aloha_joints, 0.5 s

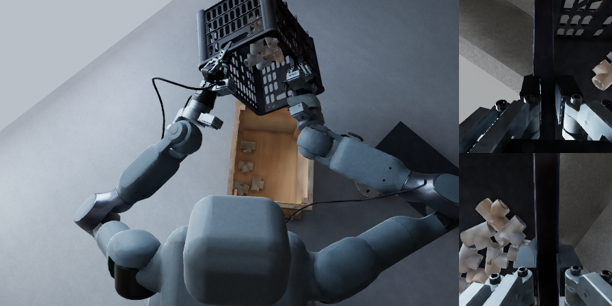R joints 16 31 -67 117 54 -11 49, 642 -154 624, 98 18 0, 15 -83 54, 14. L joints 35 -56 7 -115 20 23 -4, 615 38 680, 88 -40 25, -1 -55 -84, 11. Camera -13 6 1585, 32 2 -95, 5 -100 -1
[0.618, -0.970, 0.131, -2.001, 0.355, 0.404, -0.078, 0.11, 0.273, 0.540, -1.176, 2.033, 0.951, -0.196, 0.854, 0.14]

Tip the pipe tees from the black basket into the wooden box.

[0.831, -0.936, 0.175, -2.018, 0.490, 0.220, -0.376, 0.00, 0.104, 0.491, -1.223, 2.119, 0.648, -0.142, 1.051, 0.00]
